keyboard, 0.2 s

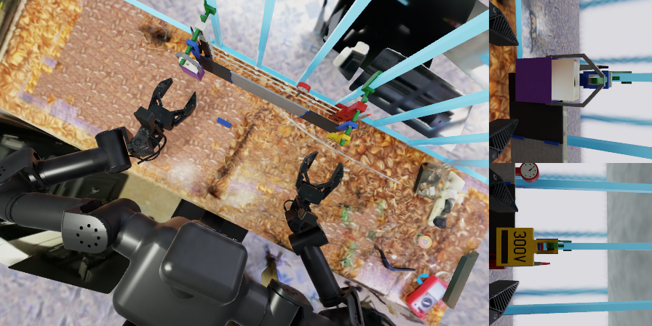R 278 771 6, 43 -18 88, 90 0 -44, 82. L -202 816 248, 47 25 84, 87 0 -49, 88. Camera 996, 0 100 -2, 100 0 0

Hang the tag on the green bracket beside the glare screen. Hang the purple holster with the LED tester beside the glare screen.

R> a3 s6 x1 L> a3 f1 s7
